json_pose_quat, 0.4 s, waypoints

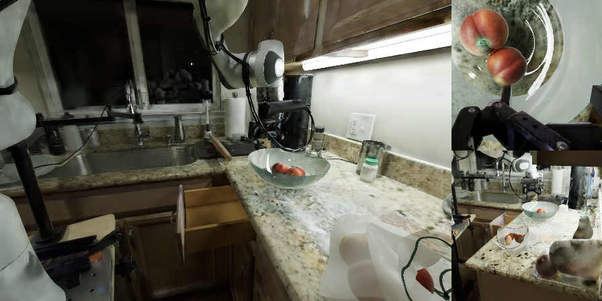R 673 143 145, 8 2 -100, -97 24 -7, 88. Camera 208 -344 350, 47 82 -31, 87 -50 -1
{"arm": {"position": [0.673, 0.143, 0.145], "rotation": [0.036, -0.618, 0.785, -0.016], "gripper": 0.088}}

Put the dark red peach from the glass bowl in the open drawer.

{"arm": {"position": [0.737, 0.125, 0.109], "rotation": [0.034, -0.633, 0.773, -0.002]}}
